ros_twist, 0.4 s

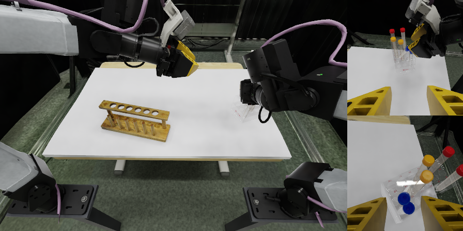R 276 -251 156, 81 -23 -54, -13 -97 21, 34. L 265 -55 251, 14 -92 -37, -99 -15 -1, 35. Camera -104 -18 466, 66 2 -75, 2 -100 -1

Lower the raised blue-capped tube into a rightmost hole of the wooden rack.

right_twist: {linear: {x: -0.012, y: 0.012, z: -0.021}, angular: {x: -0.15, y: -0.18, z: 0.00}}
right_gripper: {position: 0.034}
left_twist: {linear: {x: -0.002, y: -0.001, z: -0.002}, angular: {x: 0.01, y: 0.01, z: 0.00}}
left_gripper: {position: 0.034}
